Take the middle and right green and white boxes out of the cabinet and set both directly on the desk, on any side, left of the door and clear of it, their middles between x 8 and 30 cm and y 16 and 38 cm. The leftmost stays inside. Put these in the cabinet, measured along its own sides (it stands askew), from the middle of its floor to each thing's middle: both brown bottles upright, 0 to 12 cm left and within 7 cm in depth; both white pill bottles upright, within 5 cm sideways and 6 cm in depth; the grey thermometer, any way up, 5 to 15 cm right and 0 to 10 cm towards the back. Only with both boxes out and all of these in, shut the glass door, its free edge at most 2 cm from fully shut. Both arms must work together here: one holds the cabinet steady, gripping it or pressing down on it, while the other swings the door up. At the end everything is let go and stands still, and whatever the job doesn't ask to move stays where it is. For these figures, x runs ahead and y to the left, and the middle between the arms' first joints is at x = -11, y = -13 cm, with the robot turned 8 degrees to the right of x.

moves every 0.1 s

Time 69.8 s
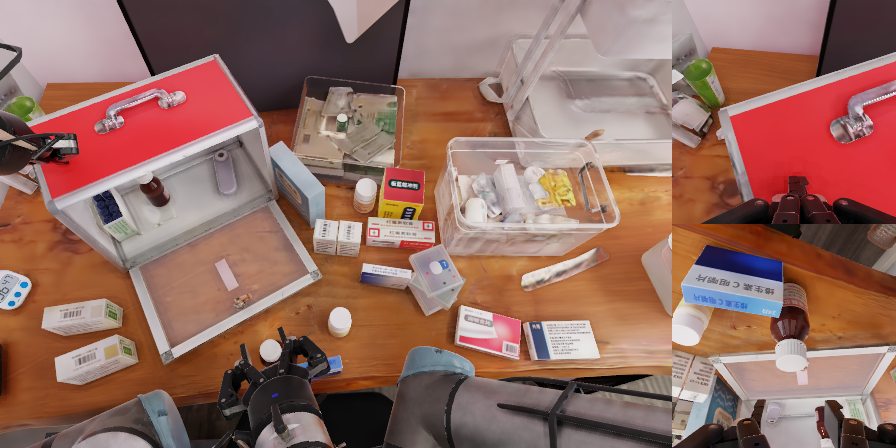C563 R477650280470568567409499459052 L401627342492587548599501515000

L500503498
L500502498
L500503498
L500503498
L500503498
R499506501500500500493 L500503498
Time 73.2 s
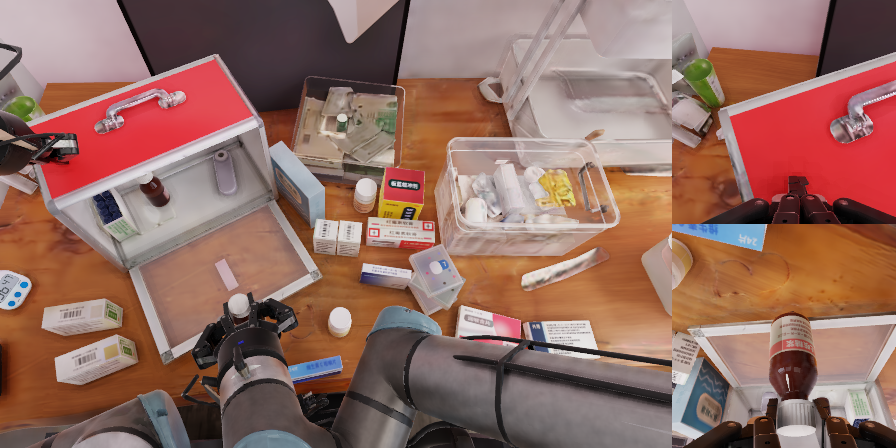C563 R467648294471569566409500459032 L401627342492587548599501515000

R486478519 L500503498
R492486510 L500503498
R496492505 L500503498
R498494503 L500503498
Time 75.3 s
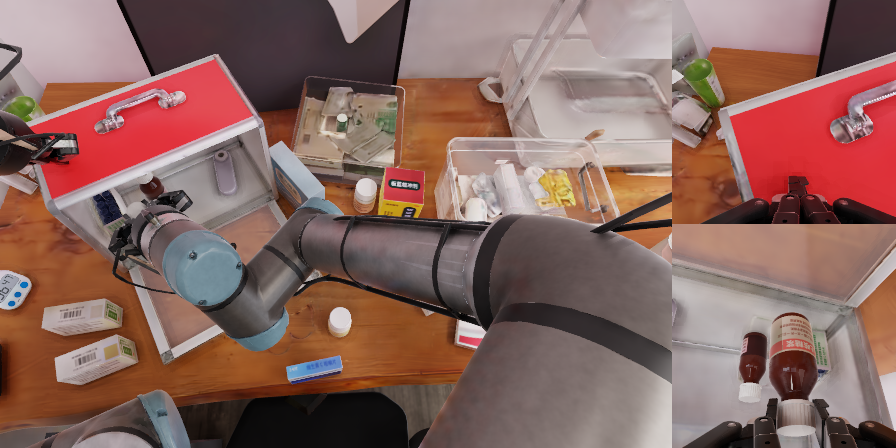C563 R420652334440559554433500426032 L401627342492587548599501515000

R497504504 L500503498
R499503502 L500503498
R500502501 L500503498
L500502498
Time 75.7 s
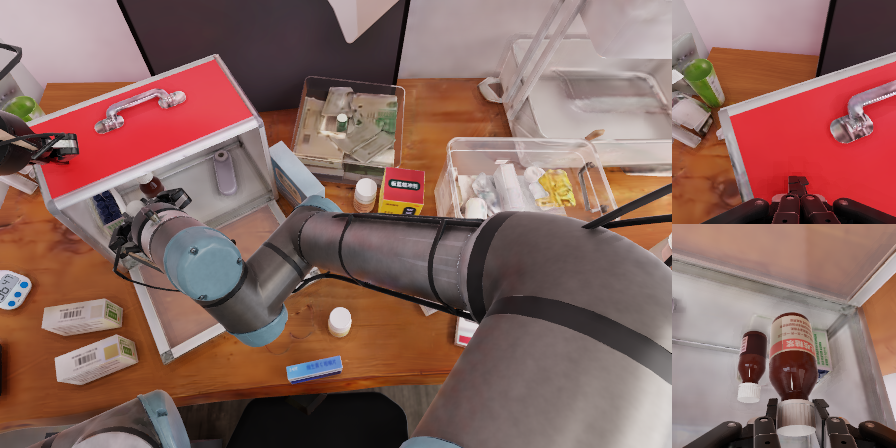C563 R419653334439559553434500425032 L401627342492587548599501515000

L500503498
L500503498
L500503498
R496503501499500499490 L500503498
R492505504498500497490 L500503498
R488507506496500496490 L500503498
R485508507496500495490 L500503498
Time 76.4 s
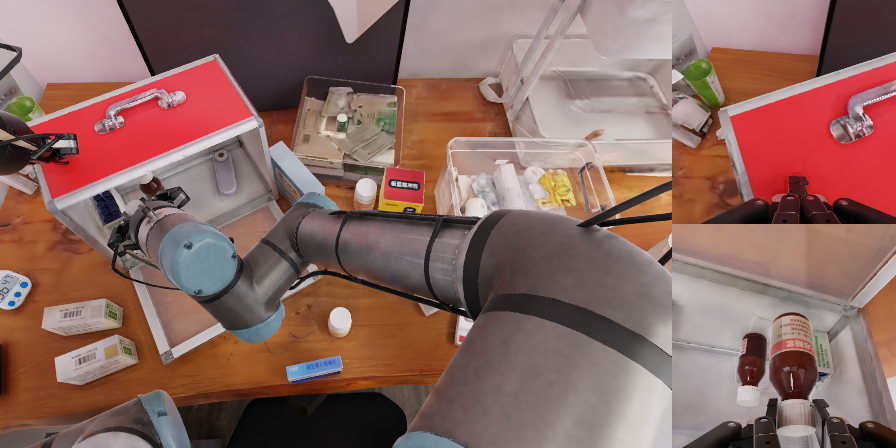C563 R418654335441561552434500425032 L401627342492587548599501515000

R484508507495500495490 L500502498
R483509507495500495490 L500503498
R484510508496500495490 L500503498
R484511508496500495490 L500503498
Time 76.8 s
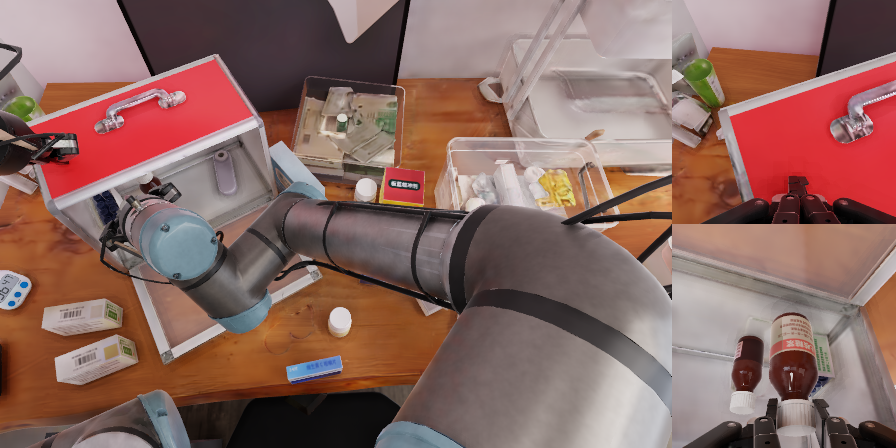C563 R414656338443566550434500425032 L401627342492587548599501515000

R485513507497500496490 L500503498
R487515507498500498490 L500503498
R489515506 L500503498
R491515505 L500503498
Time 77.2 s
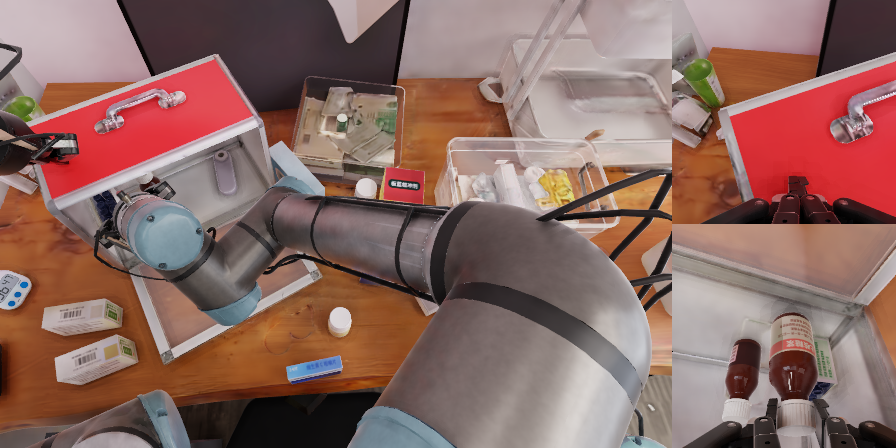C563 R412660339445568548434500425032 L401627342492587548599501515000

R494513503 L500503498
R496511502 L500502498
R497507501 L500502498
R498504500 L500503498
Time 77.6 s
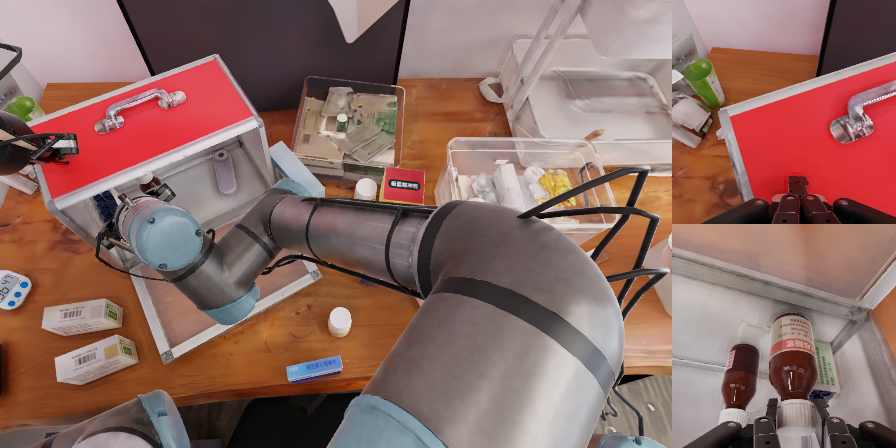C563 R411662340445568548434500425032 L401627342492587548599501515000

R498502500500500500514 L500503498
R499501500500500500510 L500503498
R499500500500500500510 L500503498
R499500499500500500510 L500503498
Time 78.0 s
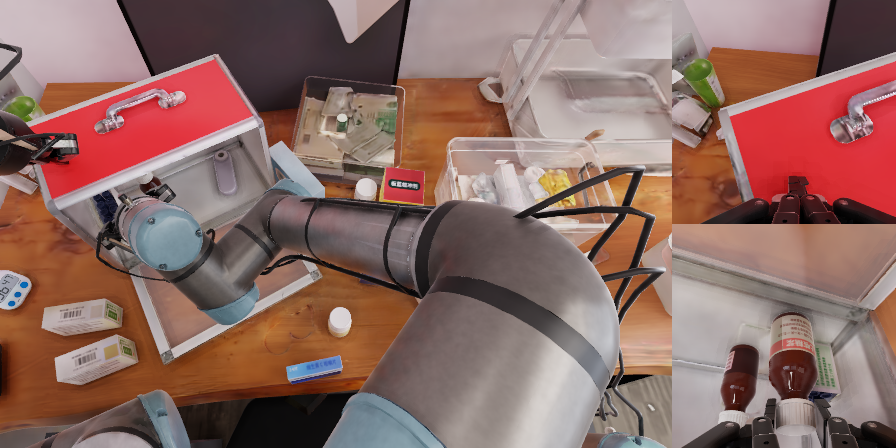C563 R410663340445568548434500425038 L401627342492587548599501515000

R505492494500500500507 L500503498
R512485489 L500503498
R520476482 L500503498
R526467477 L500502498
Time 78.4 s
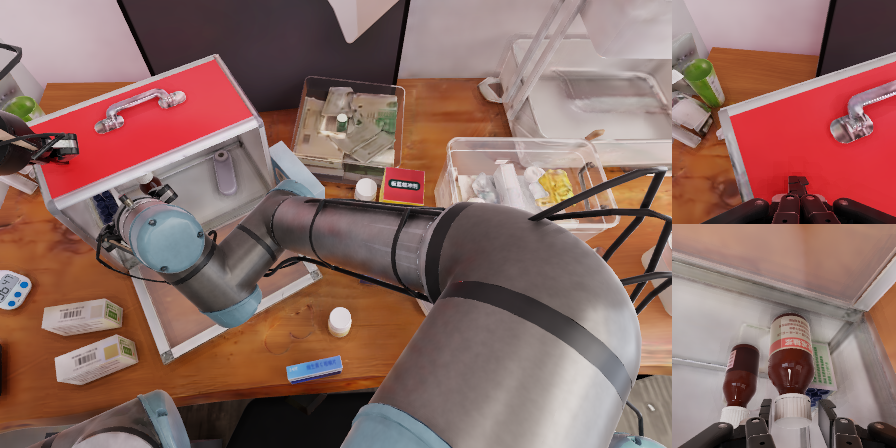C563 R412660338445568548434500425042 L401627342492587548599501515000

R527466476 L500503498
R527467477 L500503498
R520475482 L500503498
R514483488 L500503498
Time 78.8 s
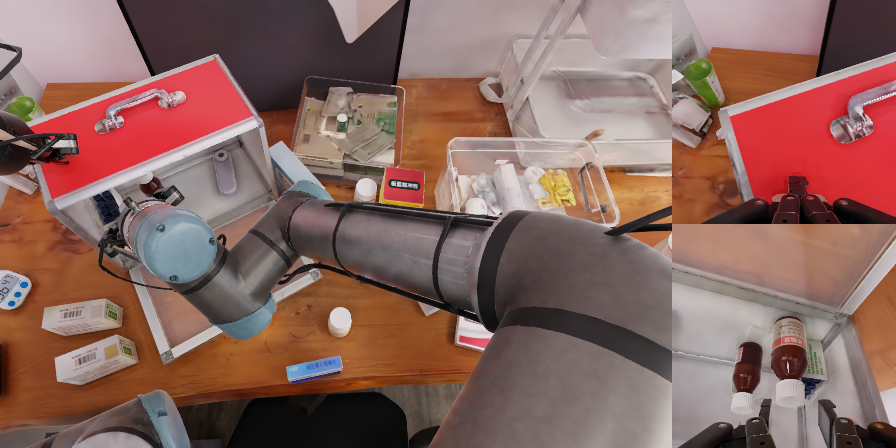C563 R418653333445568548434500425042 L401627342492587548599501515000

R508490493 L500503498
R505495496 L500503498
R503497498 L500503498
R502498499 L500503498
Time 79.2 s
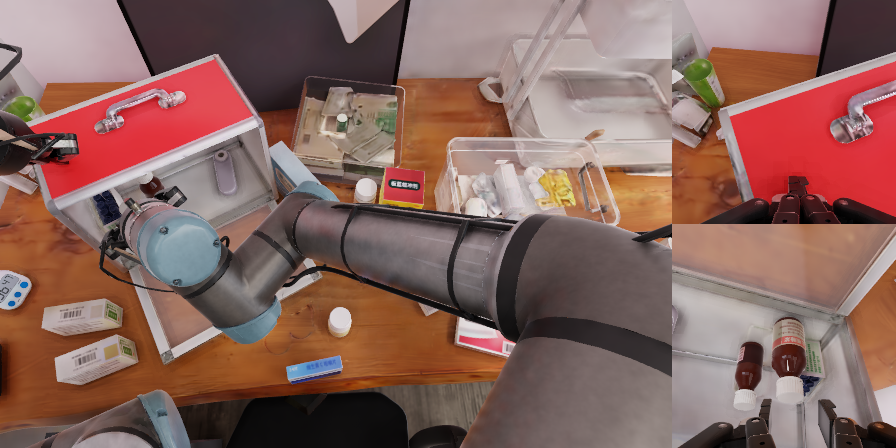C563 R420651332445568548434500425042 L401627342492587548599501515000

L500502498
L500503498
L500503498
L500503498
L500503498
L500503498
L500503498
R505501498499502500500 L500503498
R521503490497507499500 L500503498
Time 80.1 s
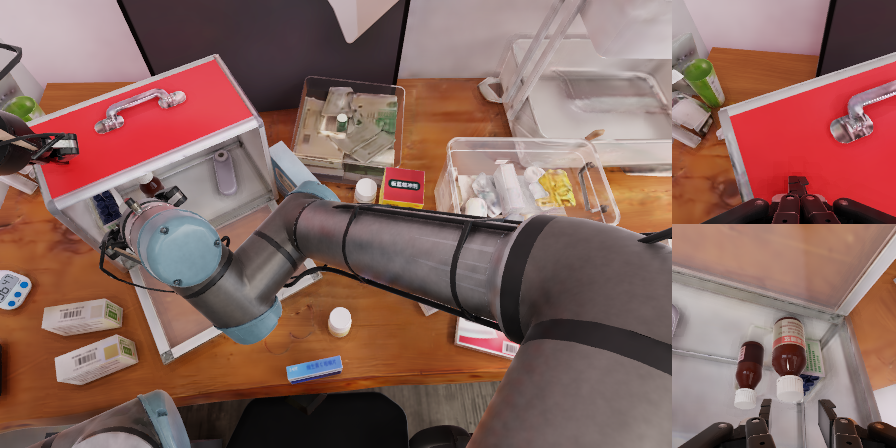C563 R420651331445568548433500425042 L401627342492587548599501515000

R547504479494514498500 L500502498
R578506464491523497500 L500502498
R608508451490531496500 L500503498
R593507458492526496500 L500503498
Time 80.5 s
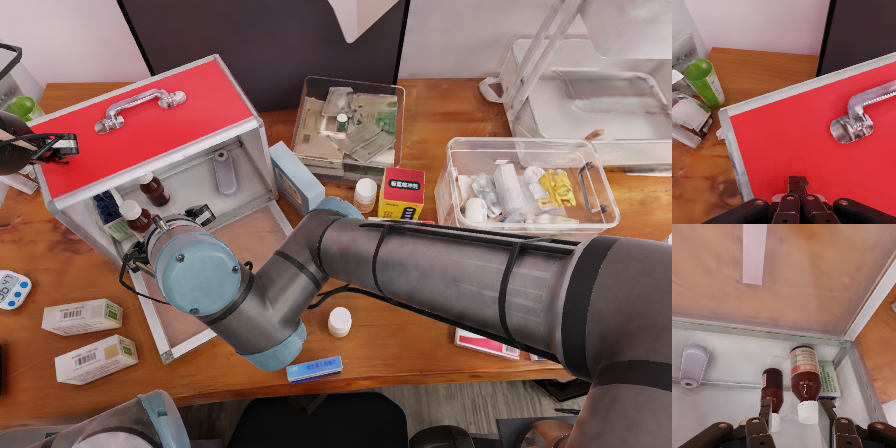C563 R436652324455573552422497437042 L401627342492587548599501515000

R612510450493530496500 L500503498
R629513444494533496500 L500503498
R606511454496527497500 L500503498
R621514449497530497500 L500502498
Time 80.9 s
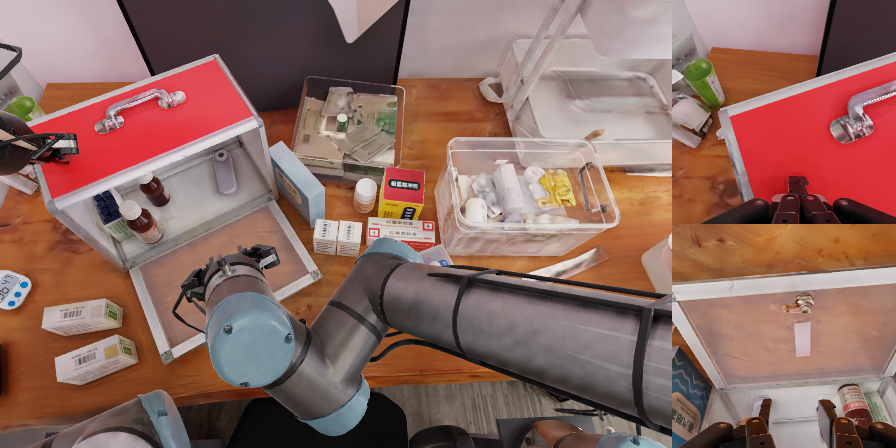C563 R463655312471577557409497459042 L401627342492587548599501515000

R628516447499531497500 L500503498
R602513458500525498500 L500503498
R605514458501525498500 L500503498
R595513462502522498500 L500503498
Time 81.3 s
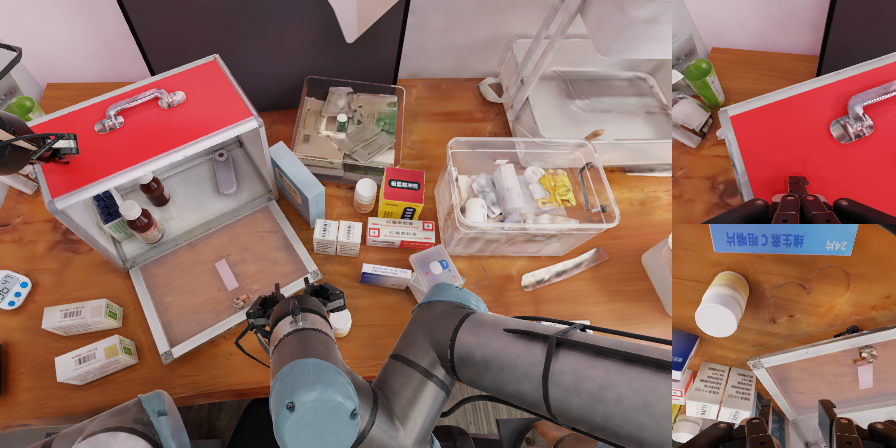C563 R489658301487578562402499480042 L401627342492587548599501515000

R579511469502518499500 L500503498
R556508477502512499500 L500503498
R535505486501507500500 L500503498
R519503492501504500500 L500503498
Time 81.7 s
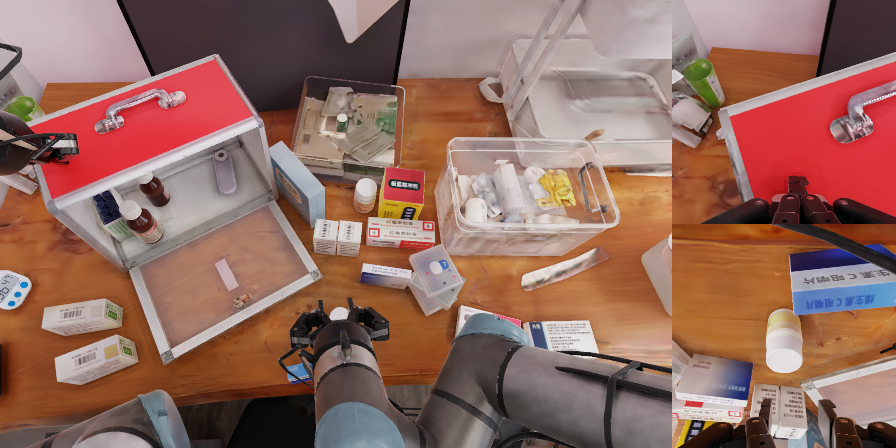C563 R504660295495577564400500492042 L401627342492587548599501515000

R509502496 L500503498
R505501498 L500502498
R502501498 L500503498
L500503498
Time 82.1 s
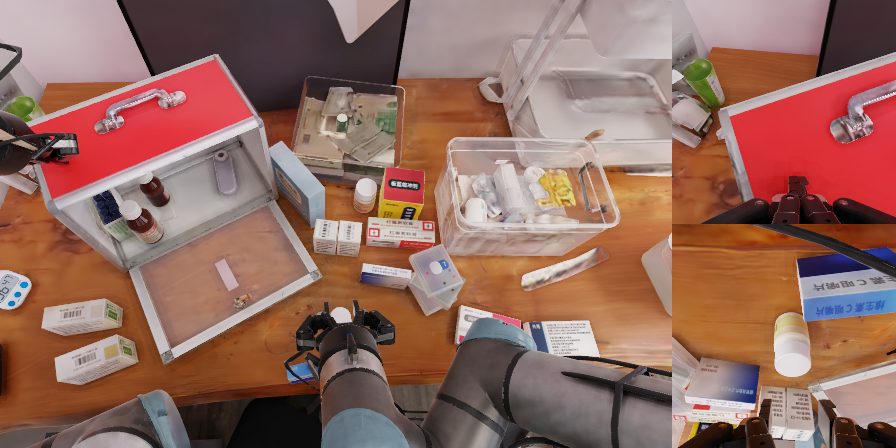C563 R506661295496577564400500494042 L401627342492587548599501515000

L500503498
L500503498
L500503498
L500503498
L500503498
R500505501500499500508 L500503498
R499511501500499500508 L500503498
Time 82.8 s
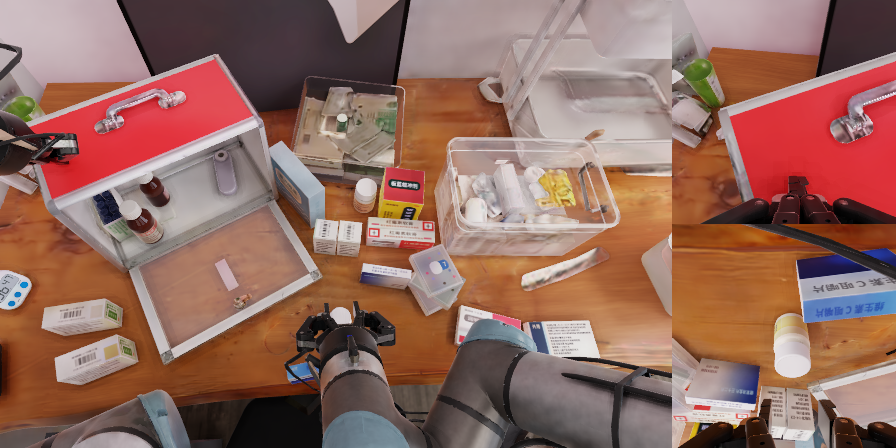C563 R506661294495576564400499493042 L401627342492587548599501515000

R500517501500500500508 L500502498
R500521501499500499508 L500503498
R500523501 L500503498
R500523500 L500503498
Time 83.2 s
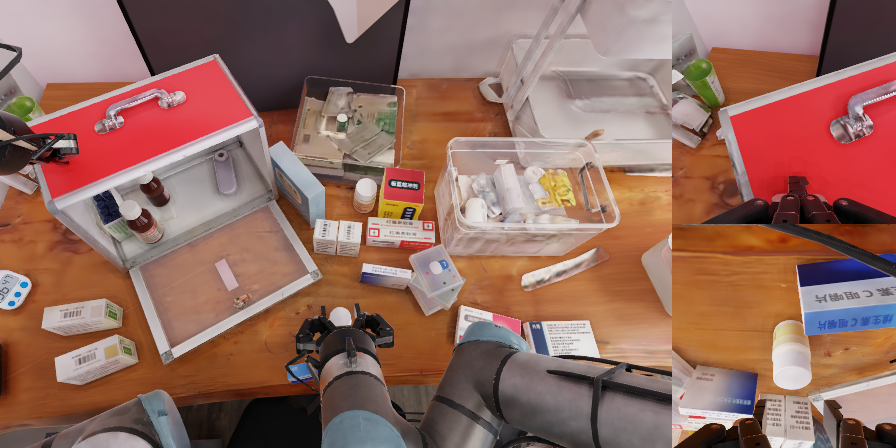C563 R506665295495577564400500493050 L401627342492587548599501515000

R500524500 L500503498
R501524500 L500503498
R501524500 L500502498
R501524500 L500502498
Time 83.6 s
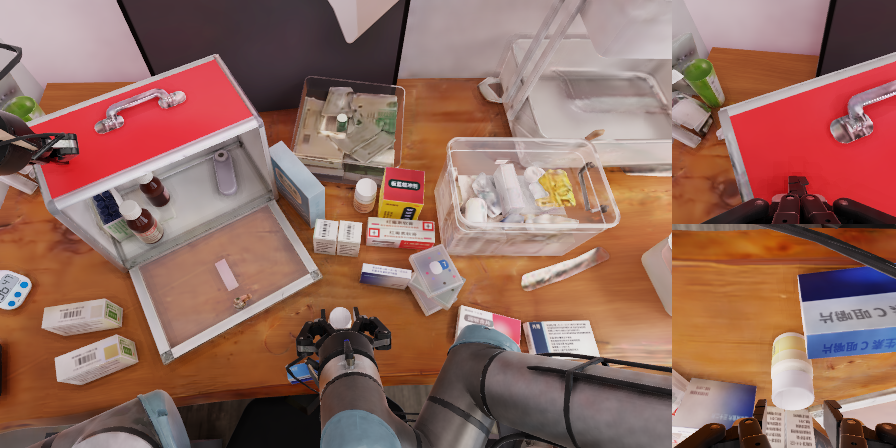C563 R505670294496577564400500493050 L401627342492587548599501515000

R501520500 L500503498
R501517500 L500503498
R501512500 L500503498
R501508500 L500503498
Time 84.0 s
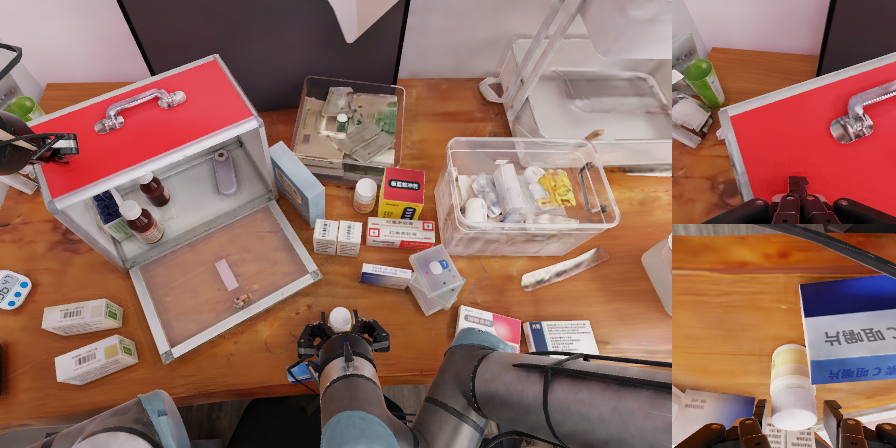C563 R506674294496577564400500493050 L401627342492587548599501515000

R501505500500500500460 L500503498
R500503500500500500460 L500503498
R500502500500500500460 L500503498
L500503498
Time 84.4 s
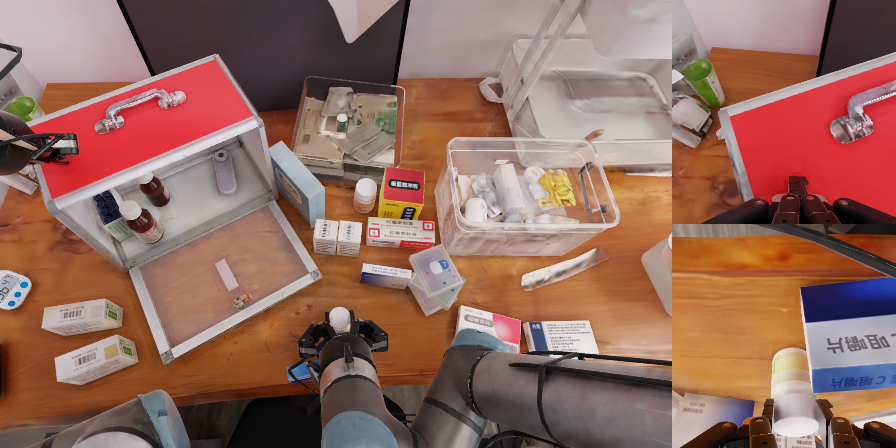C563 R506675294495577564400500493037 L401627342492587548599501515000

R500500500500500500463 L500503498
R501500500500500500464 L500502498
R501490500500500500464 L500502498
R501479500 L500503498
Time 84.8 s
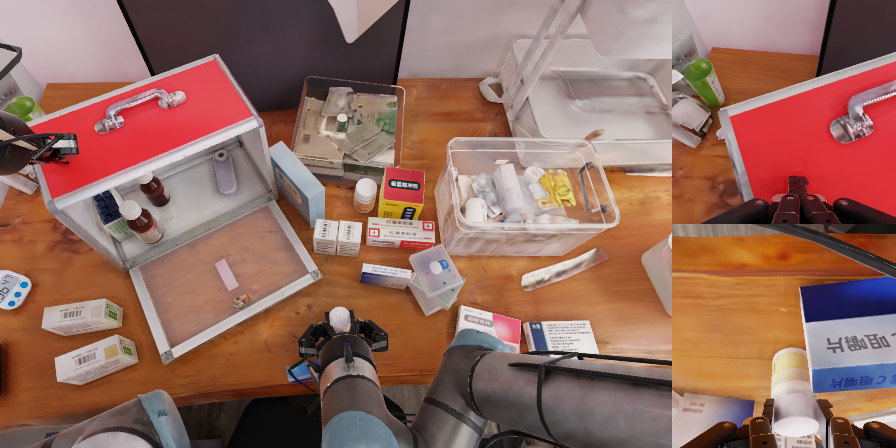C563 R506675294495577564400500493037 L401627342492587548599501515000

R500464500 L500503498
R499450501 L500503498
R499448501 L500503498
R500450500 L500503498
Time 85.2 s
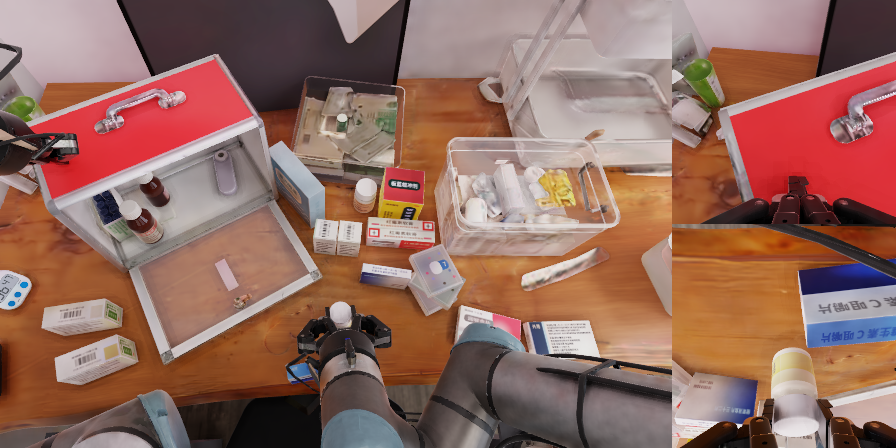C563 R506666295496577564400500493037 L401627342492587548599501515000

R500463500 L500503498
R500475500 L500503498
R500485500 L500502498
R500491500 L500502498
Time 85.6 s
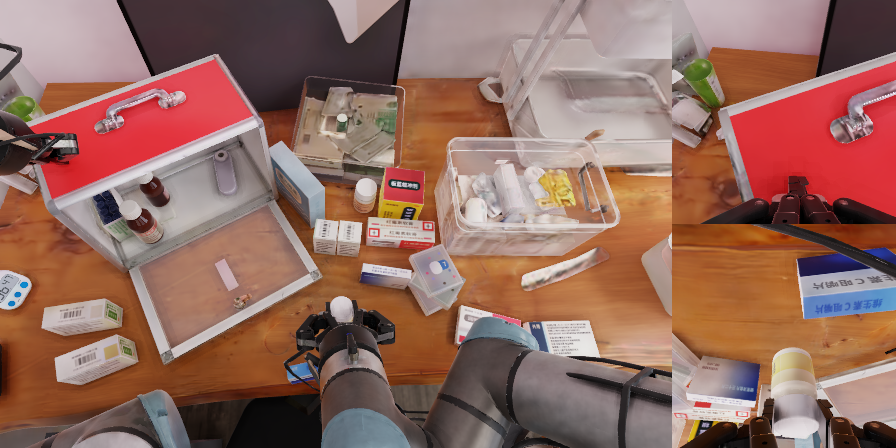C563 R506659294496577564400500493037 L401627342492587548599501515000

R499494500 L500503498
R499496500 L500503498
R499498500 L500503498
L500503498
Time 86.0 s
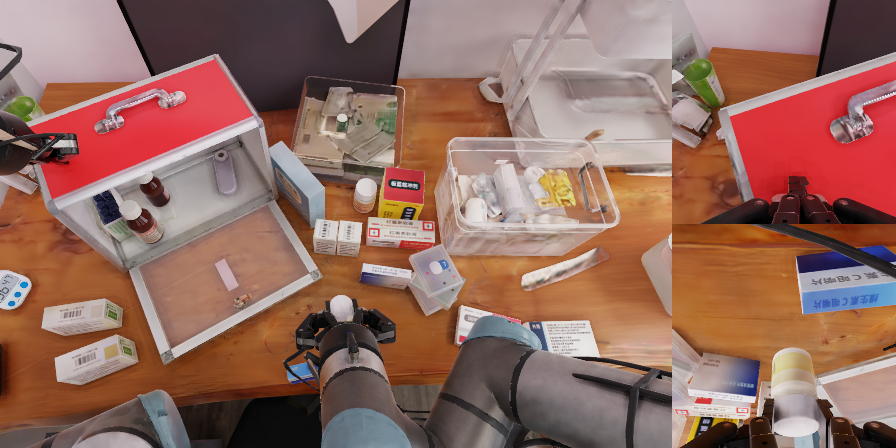C563 R506658295495577564400500493037 L401627342492587548599501515000

L500503498
R493500503500499500490 L500503498
R475499512498495500490 L500503498
R449498526497489499490 L500503498
R418498543495482499490 L500502498
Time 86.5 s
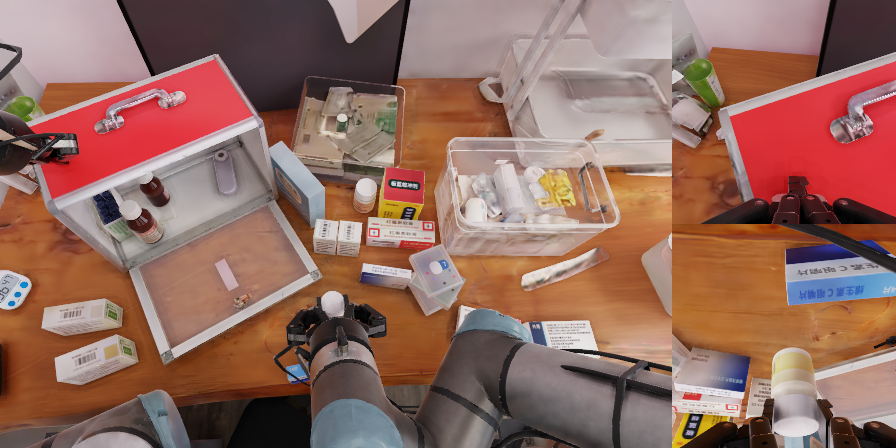C563 R500657297493577563401500489037 L401627342492587548599501515000

R391499561495475499490 L500502498
R408500553496479500490 L500503498
R394503564497475500490 L500503498
R386507574498471501490 L500503498
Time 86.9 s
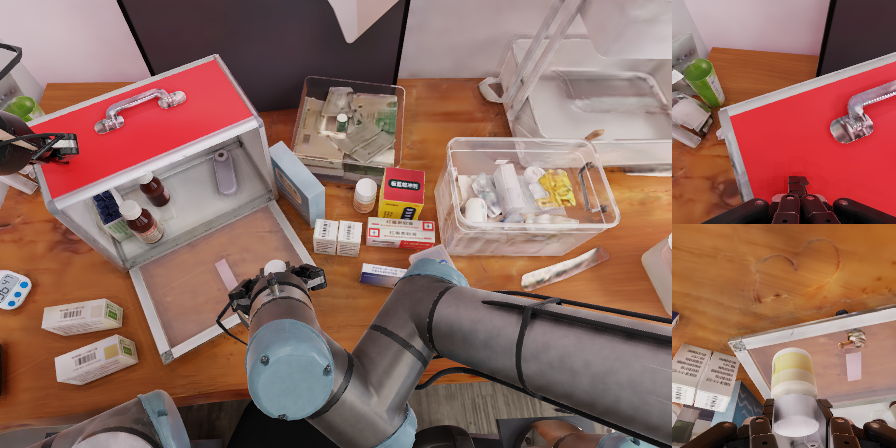C563 R476657311482580558404499471037 L401627342492587548599501515000

R408507561499476501490 L500503498
R400511569501473501490 L500503498
R401515573502472501490 L500503498
R402518576504471502490 L500503498
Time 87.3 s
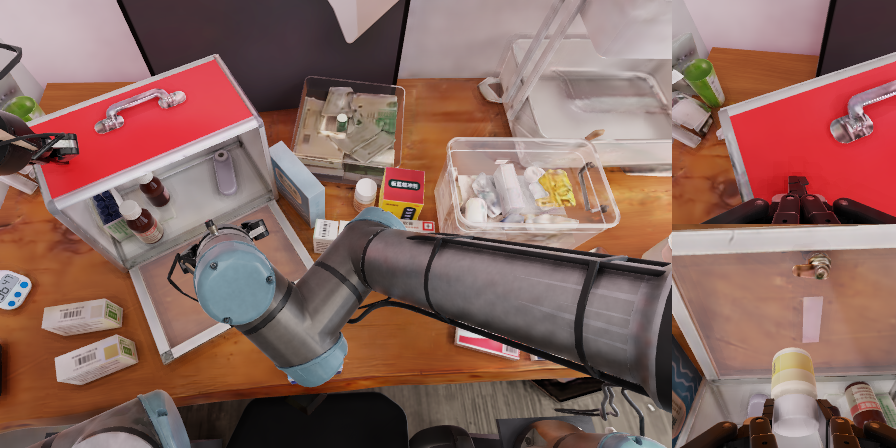C563 R452659327469579552414499450037 L401627342492587548599501515000

R412519571505473502490 L500503498
R432517557504479502490 L500503498
R456513539503486501490 L500502498
R475509523502492501490 L500502498
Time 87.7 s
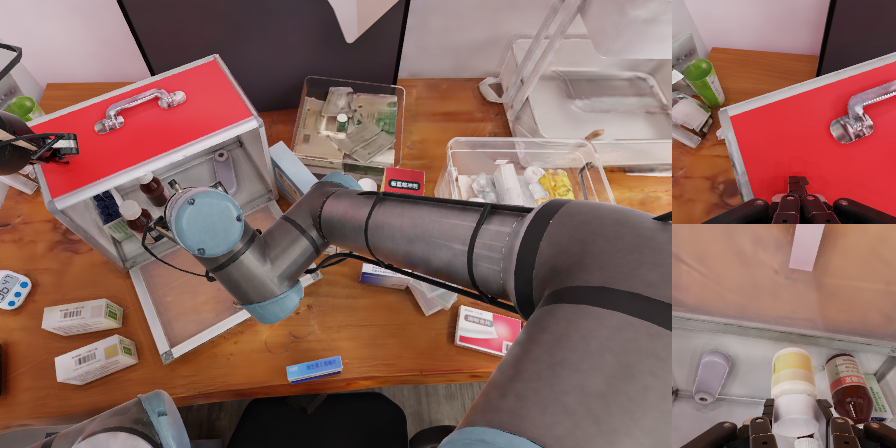C563 R434662342458577548424500435037 L401627342492587548599501515000

R488506513501496500490 L500503498
R495504507 L500503498
R498503504 L500503498
R499503502 L500503498
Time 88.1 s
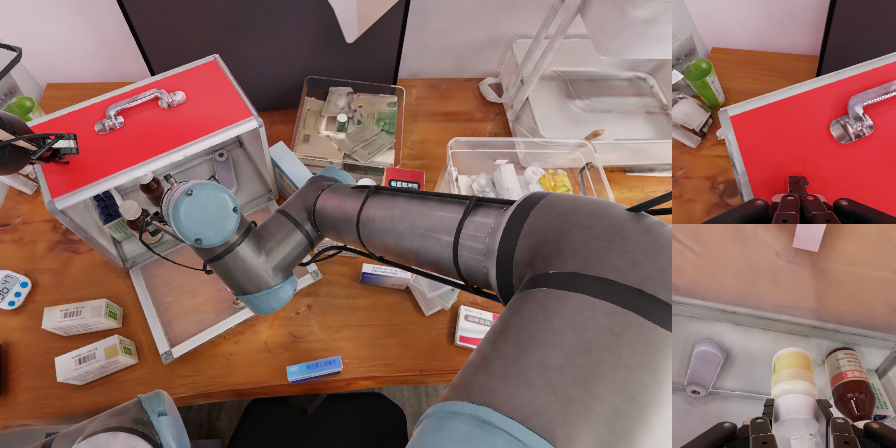C563 R432663344457577547426500433037 L401627342492587548599501515000

R500503501 L500503498
R500502500 L500503498
L500503498
L500503498
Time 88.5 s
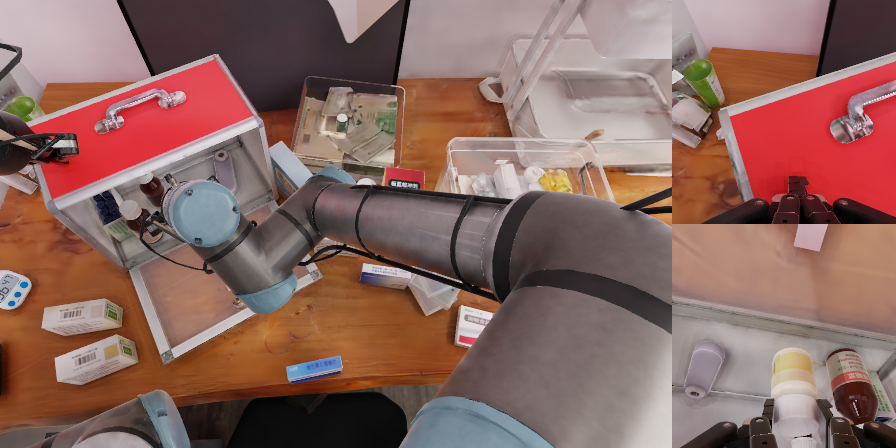C563 R432663344457577547426500433037 L401627342492587548599501515000

L500502498
L500503498
R498504502 L500503498
R495508505 L500503498
R493511508 L500503498
R491513510 L500503498
R490515512 L500503498
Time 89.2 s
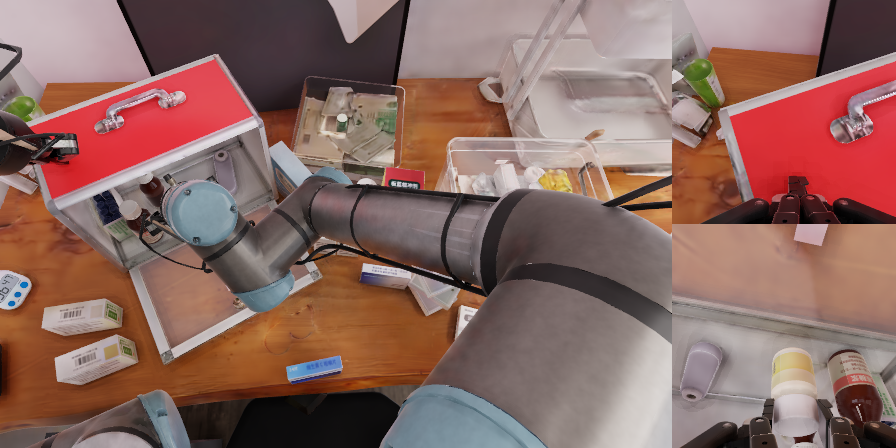C563 R430666346457577547426500433037 L401627342492587548599501515000

R489515512 L500503498
R488515513 L500503498
R488515513 L500502498
R489515512 L500502498
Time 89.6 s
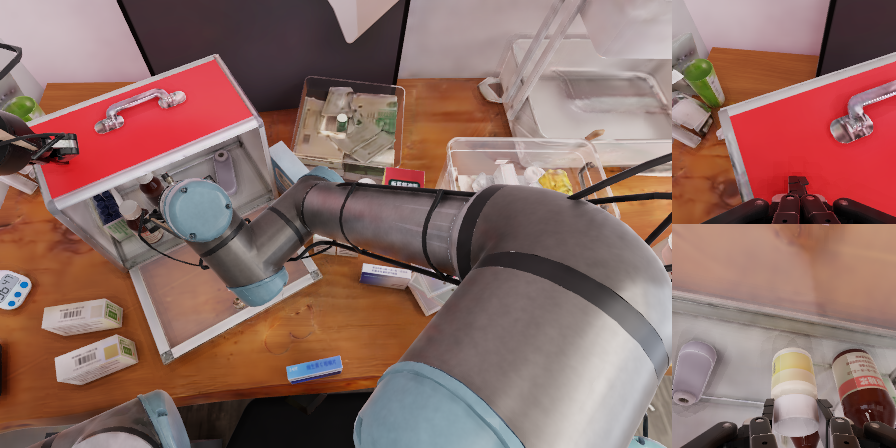C563 R428669349457577547426500433037 L401627342492587548599501515000

R489514511 L500503498
R492513509 L500503498
R494511506 L500503498
R497508504 L500503498
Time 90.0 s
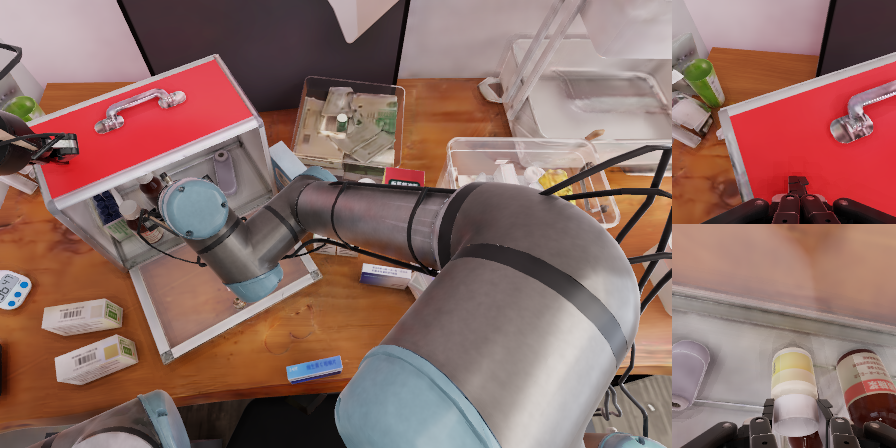C563 R426673351457577547426500433037 L401627342492587548599501515000

R498505502 L500503498
R499503501500500500514 L500503498
R499501501500500500510 L500503498
R500500501500500500510 L500503498
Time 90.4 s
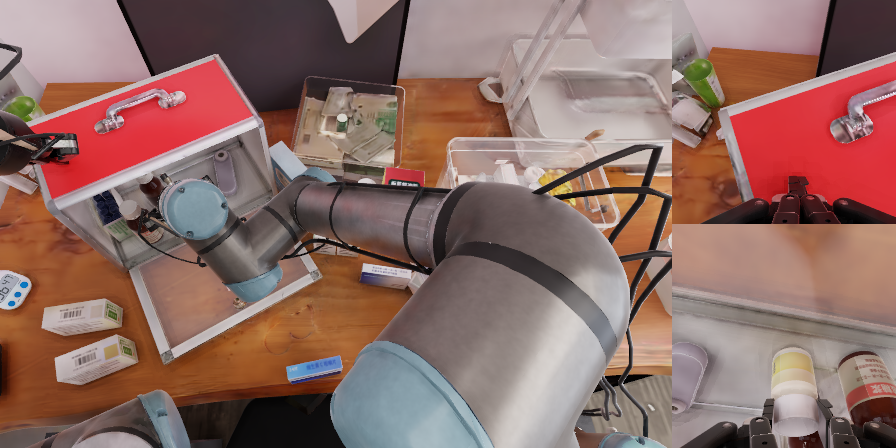C563 R425674351457577547426500433038 L401627342492587548599501515000

R500500501500500500510 L500503498
R506490494500500500507 L500503498
R512479487 L500502498
R519467479 L500503498
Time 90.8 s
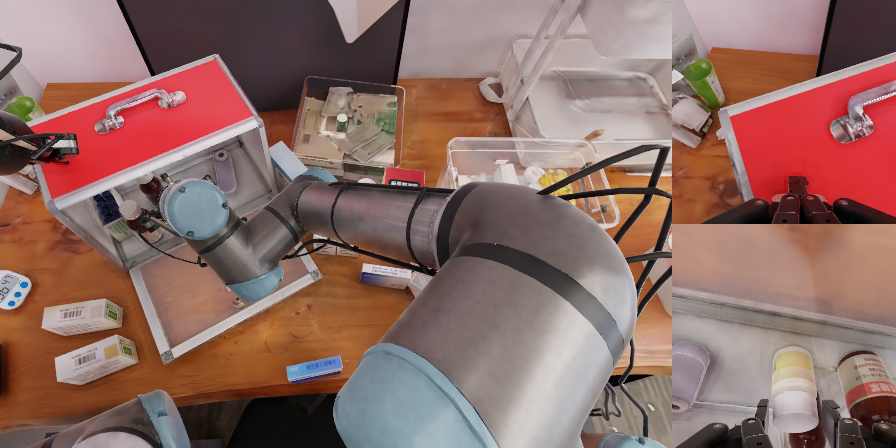C563 R426672350457577547426500433047 L401627342492587548599501515000

R525456473 L500503498
R528451469 L500503498
R530448466 L500503498
R534447462 L500503498
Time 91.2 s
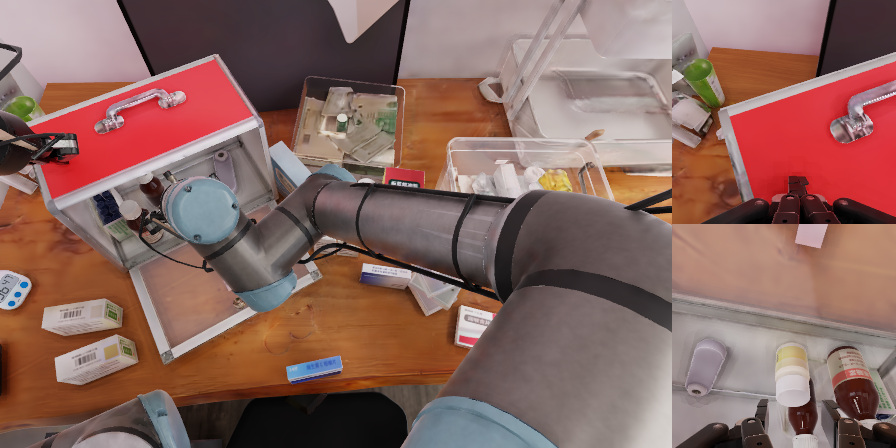C563 R433661344457577547426500433047 L401627342492587548599501515000

R537446459 L500503498
R540446455 L500503498
R543446453 L500502498
R540452455 L500502498
